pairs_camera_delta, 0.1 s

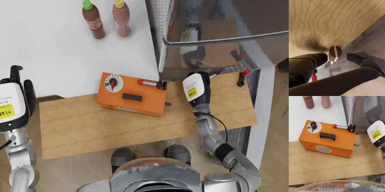R 237 -63 903, 44 -35 83, -61 -79 -1, 39, tips -19 95 190, -19 148 198, -18 100 111, -38 101 108, -57 106 101. L -343 -57 629, -4 -66 75, -13 -74 -66, 33, tips 10 98 191, 12 147 196, 12 102 112, 31 108 109, 50 113 101. Camera 891, 0 -21 -98

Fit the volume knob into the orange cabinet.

R: position x=+2 y=+4 z=+4 rotation rx=-0.9 ry=-0.1 rz=+0.4 grip=+6 thumb thumb_x=+0 thumb_y=+1 thumb_z=+0 index index_x=+0 index_y=+0 index_z=+0 middle middle_x=+0 middle_y=+0 middle_z=+0 ring ring_x=+0 ring_y=+0 ring_z=+0 little little_x=+0 little_y=+0 little_z=+0 | L: position x=+0 y=+0 z=+0 rotation rx=+0.0 ry=+0.0 rz=-0.1 grip=+7 thumb thumb_x=+0 thumb_y=+1 thumb_z=+0 index index_x=+0 index_y=+0 index_z=+0 middle middle_x=+0 middle_y=+0 middle_z=+0 ring ring_x=+0 ring_y=+0 ring_z=+0 little little_x=+0 little_y=+0 little_z=+0
